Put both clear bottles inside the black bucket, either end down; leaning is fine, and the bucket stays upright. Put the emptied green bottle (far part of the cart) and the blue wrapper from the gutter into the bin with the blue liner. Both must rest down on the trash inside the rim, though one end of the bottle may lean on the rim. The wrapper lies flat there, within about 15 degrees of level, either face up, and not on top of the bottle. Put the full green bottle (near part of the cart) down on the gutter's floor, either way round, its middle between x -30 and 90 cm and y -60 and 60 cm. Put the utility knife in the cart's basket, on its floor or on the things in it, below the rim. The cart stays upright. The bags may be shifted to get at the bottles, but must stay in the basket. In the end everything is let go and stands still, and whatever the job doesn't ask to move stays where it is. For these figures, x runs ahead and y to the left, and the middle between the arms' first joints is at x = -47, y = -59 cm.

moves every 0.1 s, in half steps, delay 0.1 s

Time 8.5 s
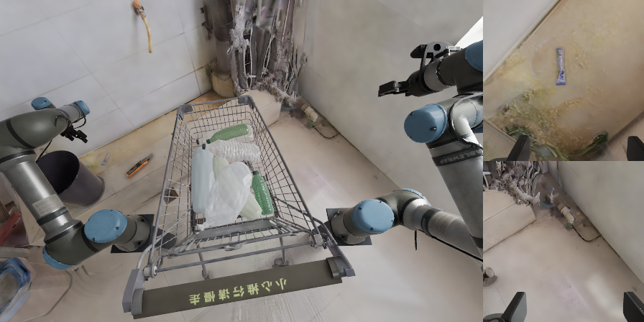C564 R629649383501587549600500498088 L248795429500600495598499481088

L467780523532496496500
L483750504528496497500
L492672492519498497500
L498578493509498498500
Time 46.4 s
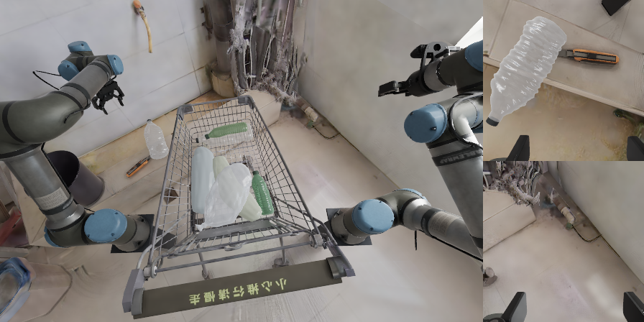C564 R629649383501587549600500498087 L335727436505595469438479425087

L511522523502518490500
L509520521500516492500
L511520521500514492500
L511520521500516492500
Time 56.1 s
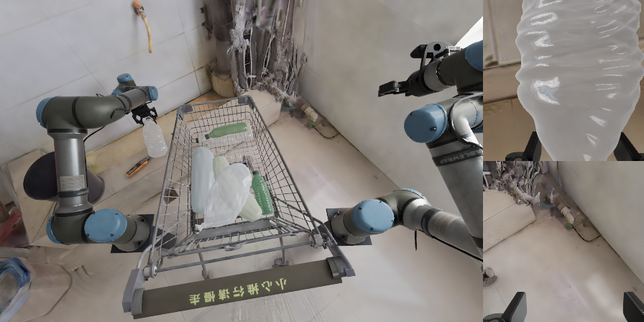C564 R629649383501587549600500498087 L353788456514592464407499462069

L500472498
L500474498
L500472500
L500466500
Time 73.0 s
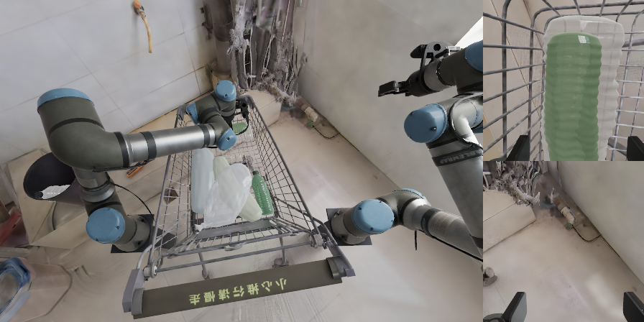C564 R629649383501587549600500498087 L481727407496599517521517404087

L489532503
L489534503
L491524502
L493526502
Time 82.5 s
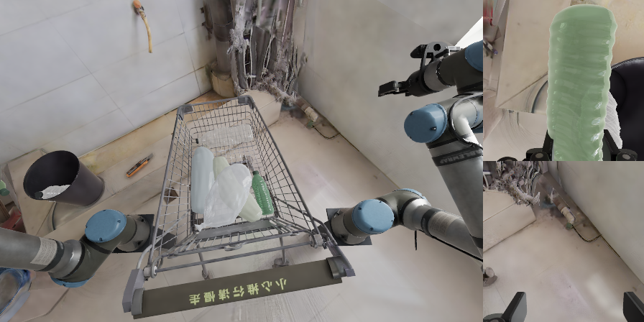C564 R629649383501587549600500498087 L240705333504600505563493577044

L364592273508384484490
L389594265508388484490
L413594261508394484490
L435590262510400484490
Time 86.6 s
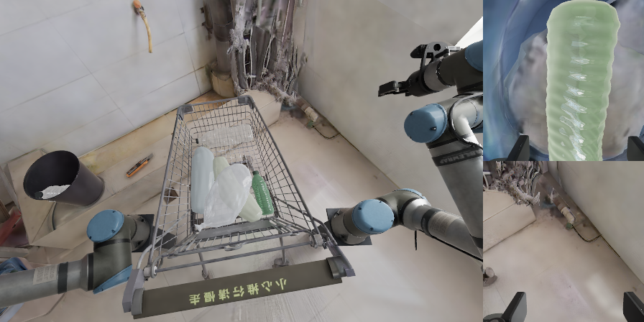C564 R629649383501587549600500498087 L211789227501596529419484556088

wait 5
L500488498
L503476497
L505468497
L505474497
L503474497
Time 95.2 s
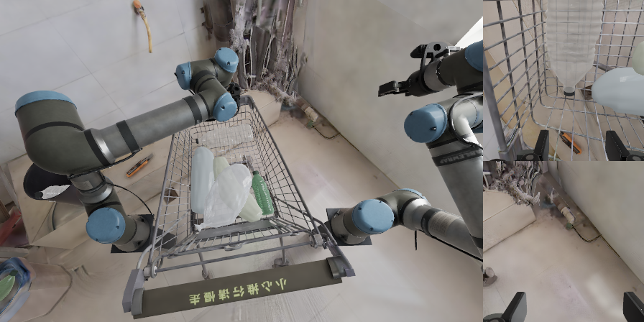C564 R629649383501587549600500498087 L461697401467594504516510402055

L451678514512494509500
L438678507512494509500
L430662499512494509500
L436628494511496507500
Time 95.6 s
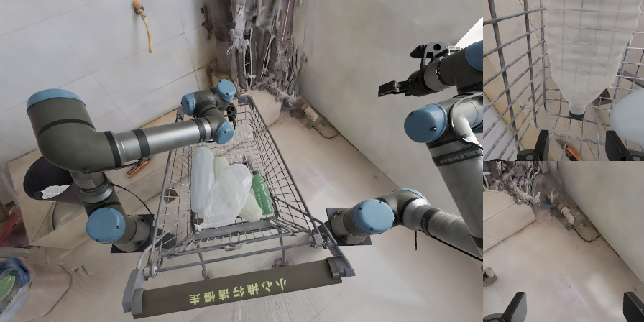C564 R629649383501587549600500498087 L453727403462592510519518403055

L454582492507498504500
L478536496
L494510500
hold
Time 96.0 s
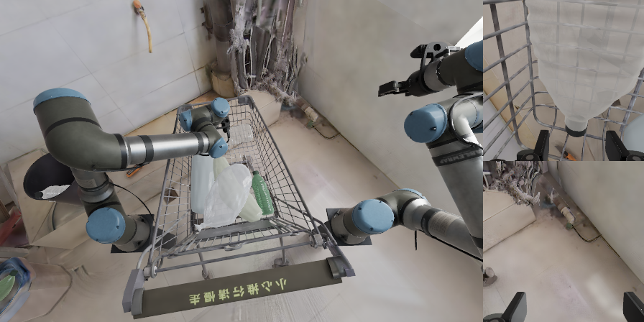C564 R629649383501587549600500498087 L446740402460591513519523405055

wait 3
L494510500
L488522499
L484530500
L485528500500498502500
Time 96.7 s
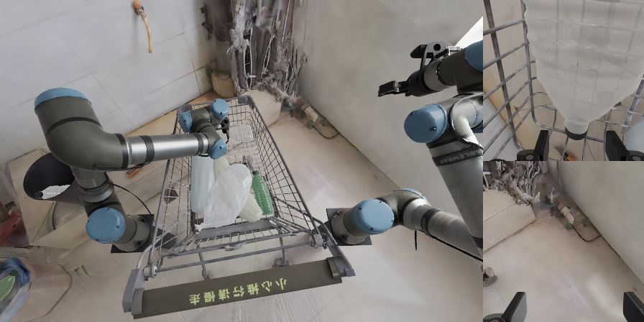C564 R629649383501587549600500498087 L444744402460591513519523405055

L485528502
L485528502
L483530502
L489522501
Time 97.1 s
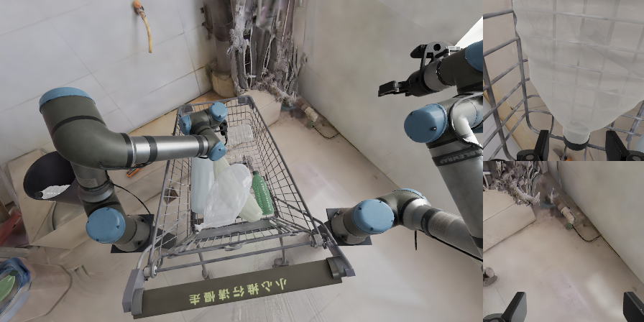C564 R629649383501587549600500498087 L442748402459590513520523405055

L489522501
L489524503
L487526503
L488520499
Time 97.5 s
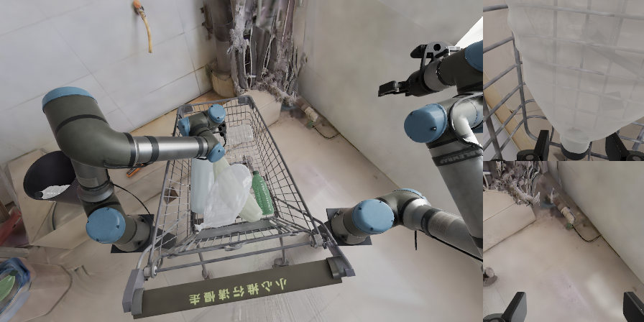C564 R629649383501587549600500498087 L440751404460591514520523405055

L489516495
L500500500500500500500
L500500500
L505480503
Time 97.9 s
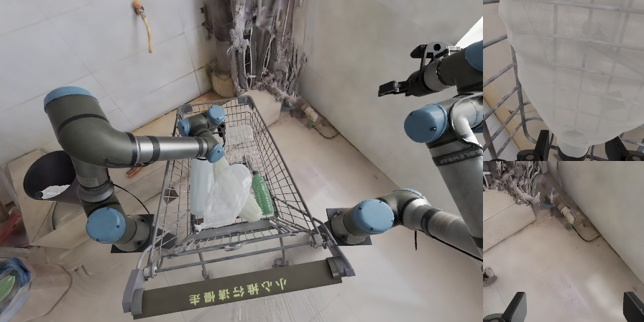C564 R629649383501587549600500498087 L439752404459590513520523405055

L505484503
L503494503
L502496500498500500460
L502498500498500501460
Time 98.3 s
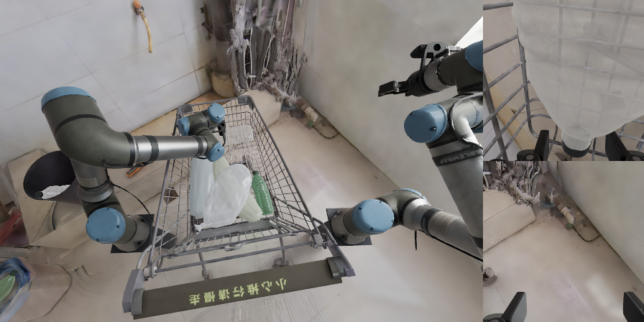C564 R629649383501587549600500498087 L440750404460590514520523405054

L499486498498500501460
L495478495500500500460
L494474492500500500460
L493472494500500500460
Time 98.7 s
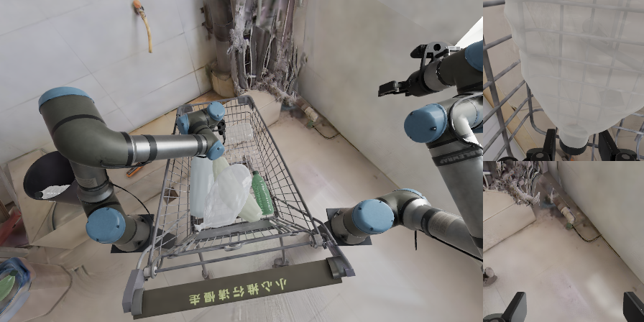C564 R629649383501587549600500498087 L439747404459590513520523405043

L495470495
L497464497
L499466498
L499464498
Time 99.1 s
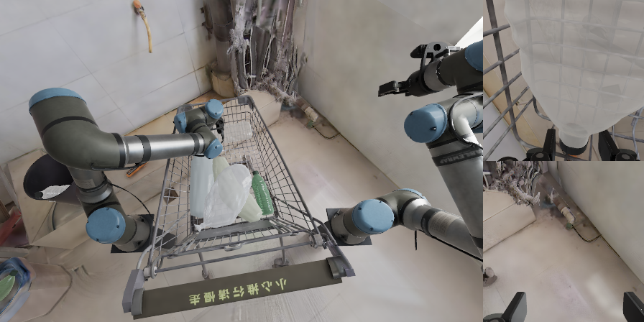C564 R629649383501587549600500498087 L438743403459590513520522405043

L499470498
L499480498
L500492500
L502498500
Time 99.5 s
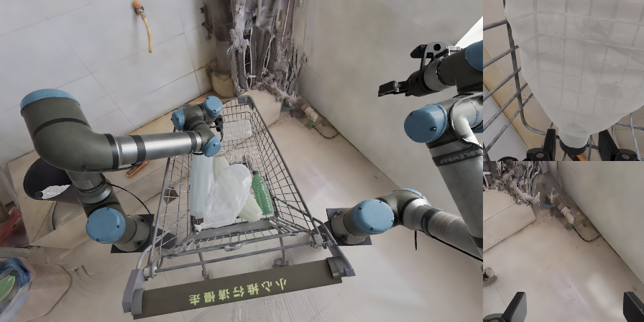C564 R629649383501587549600500498087 L438738402459590513520522405043

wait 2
L504508499496500499490
L507516498494500499490
L509524496492502498490
L507522498494502499490
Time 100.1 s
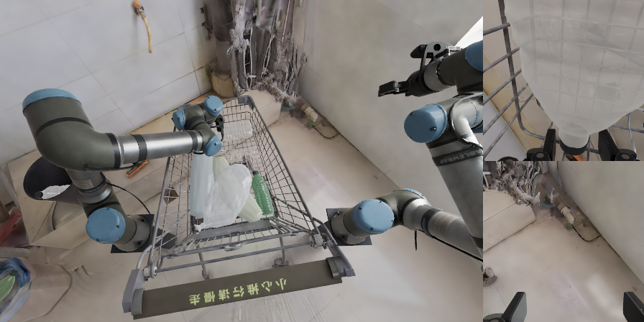C564 R629649383501587549600500498087 L439740402460591511520520404043

L505520497494500499490
L504518499
L504518499496500499490
L504516499496502499490
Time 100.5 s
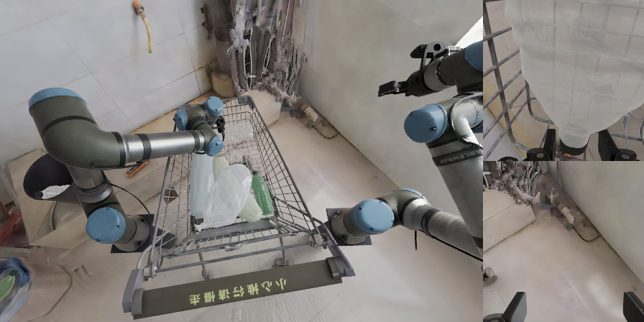C564 R629649383501587549600500498087 L440743402461591508520517403043

L504514499
L502512499496500499490
L502512499
L502510499496500499490
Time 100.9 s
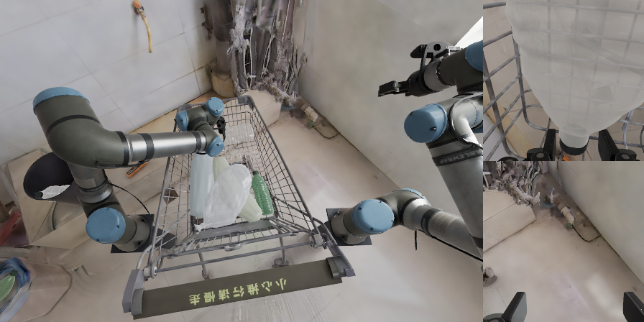C564 R629649383501587549600500498087 L441746401461592506519515403043

L502510499
L502510499
L502508500498500500490
L500508498
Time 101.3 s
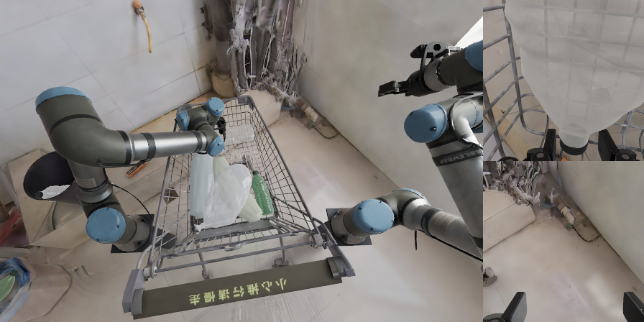C564 R629649383501587549600500498087 L441747401462592506519514403042

L500508498
L500508500
L500508500
L500508500
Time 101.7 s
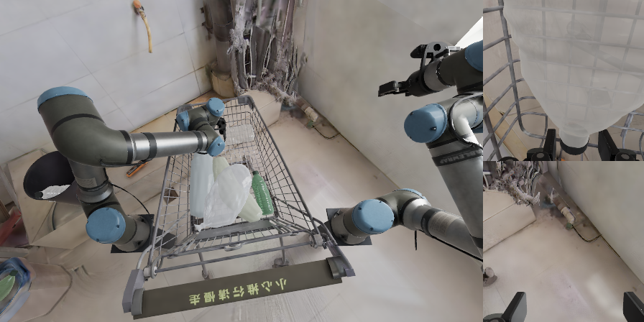C564 R629649383501587549600500498087 L441748401462592505519513403042

L500508498498500500490
L500508498
L500508498
L500506500
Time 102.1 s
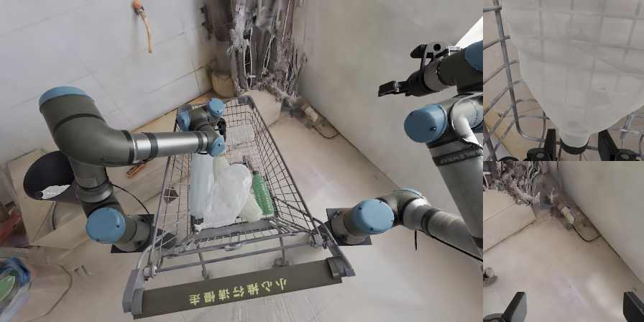C564 R629649383501587549600500498087 L441749401462592504519513403042

L500508500
L500506500
L500506500498500500514
L500504500498500500514
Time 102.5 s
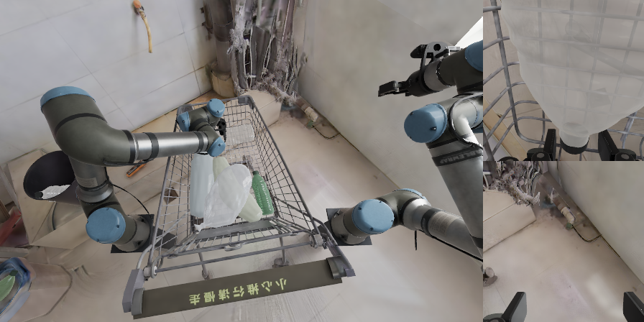C564 R629649383501587549600500498087 L441750401462592504519512403042

L500502500498500500514
L500502500500500500507
hold
hold
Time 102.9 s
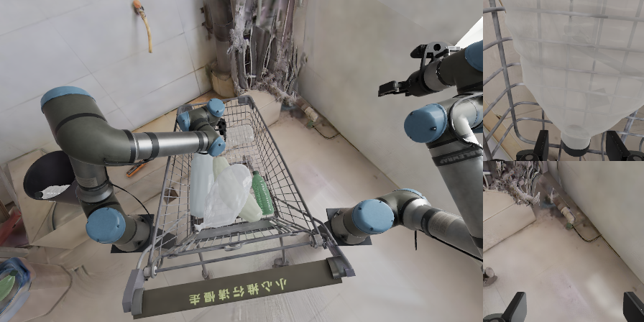C564 R629649383501587549600500498087 L442750401462592504519512403056

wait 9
L498504501
L494506500
L492510500
L492508500
L494508500
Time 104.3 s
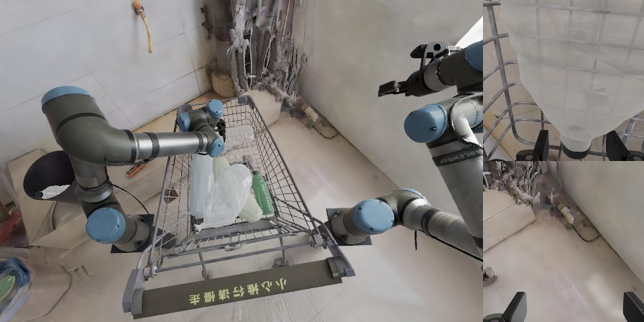C564 R629649383501587549600500498087 L440752401462592504519512403056

L493508502
L496508501
L498504501
L500500500500500502460
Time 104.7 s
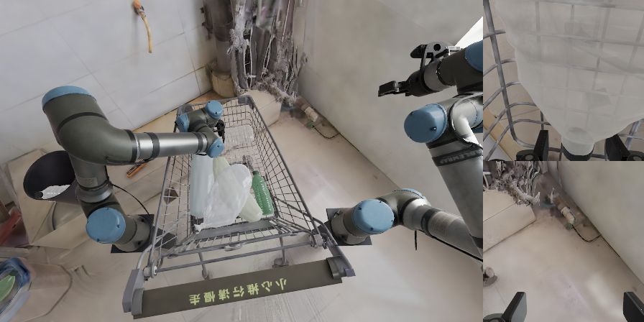C564 R629649383501587549600500498087 L439753401462592504519512403056

L502500500500500502460
L502498500500500500460
L502500500502500499460
L502498500500500500460
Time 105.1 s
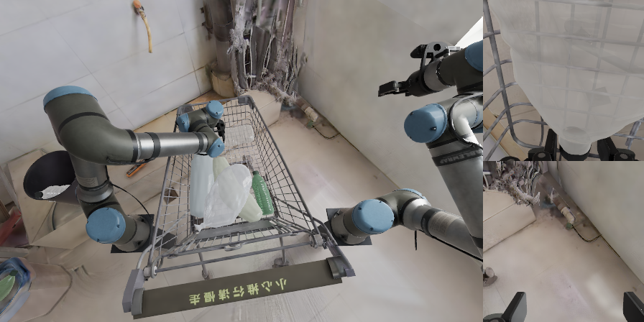C564 R629649383501587549600500498087 L439753401461592504519512403041

L500498500500500500460
hold
hold
hold
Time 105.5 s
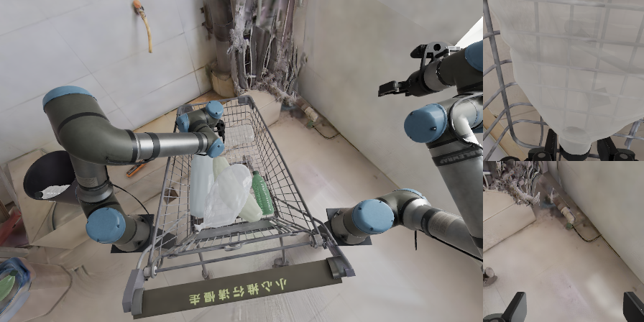C564 R629649383501587549600500498087 L440753401462592504519512403041

hold
L498488500
L496476499
L497474497
L496472499
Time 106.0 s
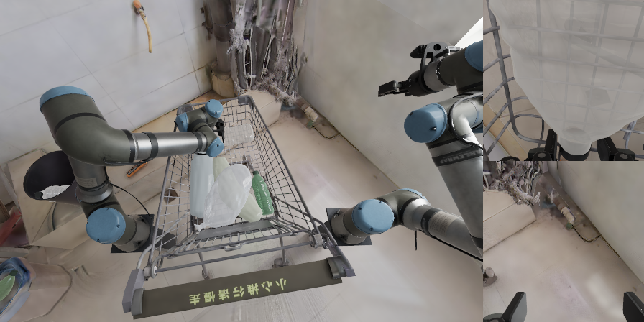C564 R629649383501587549600500498087 L439750401462592504519512403041

L498472500
L498466500
L498466500
L498466500
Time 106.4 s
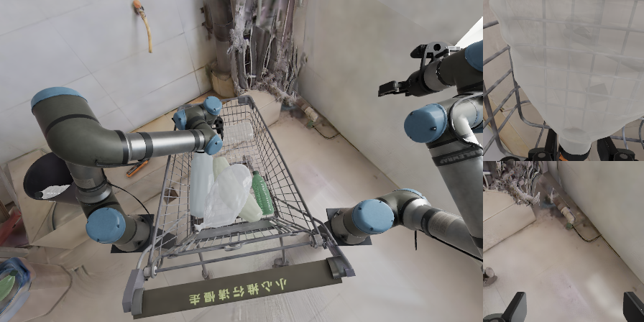C564 R629649383501587549600500498087 L438745401461592504519512403041

L500472500
L500484500
L500494500
hold
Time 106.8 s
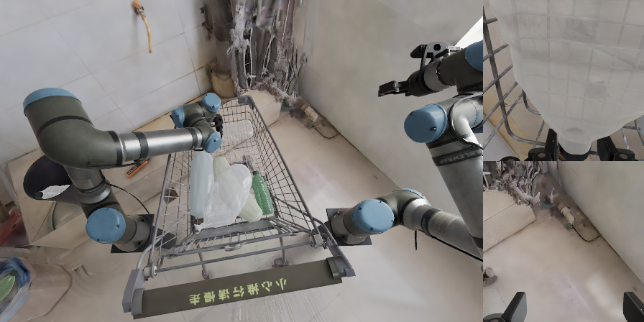C564 R629649383501587549600500498087 L438741400462592504519512403041

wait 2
L502492500
L504466499
L506428493
L507388487
L504356478
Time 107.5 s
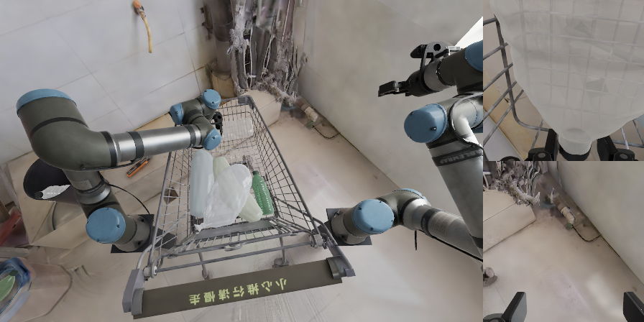C564 R629649383501587549600500498087 L438733400461592504519512403041

L495328470
L482310458
L466298446
L450294436
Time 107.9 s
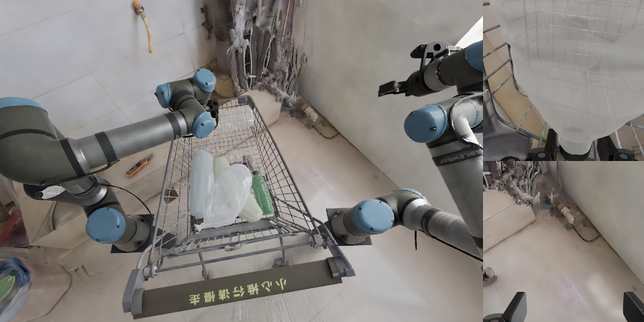C564 R629649383501587549600500498087 L436703394461592504519512403040

L434298427
L421310420
L414330418
L415354422498502500490
